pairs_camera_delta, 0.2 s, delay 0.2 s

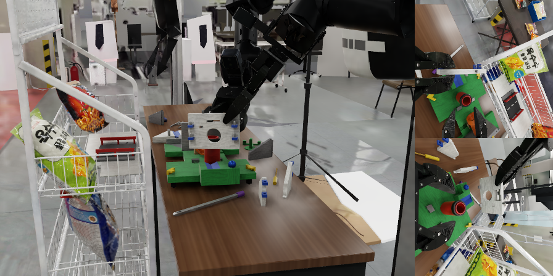R 24 -10 1131, -33 67 -66, -92 -8 38, 64. L 49 -47 994, -59 76 26, 22 -16 96, 12. Camera 438, 0 -96 -29

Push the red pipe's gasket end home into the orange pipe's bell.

R: position x=-1 y=+0 z=-1 rotation rx=+0.0 ry=+0.1 rz=+0.1 grip=+1 | L: position x=+1 y=+8 z=+13 rotation rx=+3.5 ry=-16.0 rz=-1.9 grip=-12
